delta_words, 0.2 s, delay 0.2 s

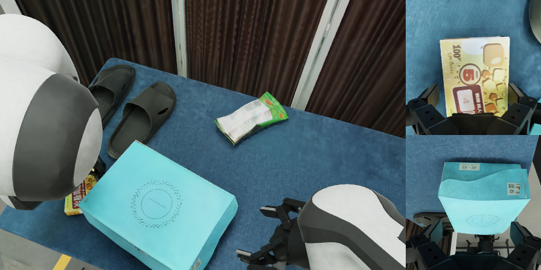R 92 657 206, -60 70 38, -53 0 -85, 85. L -309 843 399, 2 100 0, 99 -2 11, 85. Camera 859, 0 84 54, 100 0 0

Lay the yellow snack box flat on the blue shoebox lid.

R tipaway 0 close 1 L left 1 down 1 near 1 tipleft 1 close 1
